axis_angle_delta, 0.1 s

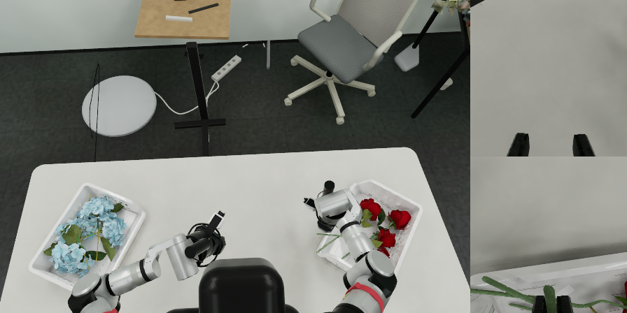R 413 -402 109, 1 -16 -99, 76 -64 11, 5. L 344 47 229, 42 -38 -82, -61 -79 5, 35. Camera 44 -10 1417, 46 -2 -89, -4 -100 0

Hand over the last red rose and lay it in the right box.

right position: 0.1 0.1 -1.5; rotation: 0.23 0.97 -0.07 0.2; gripper: 0.0
left position: 0.0 0.0 0.0; rotation: 0.73 0.63 0.28 0.1; gripper: 3.6
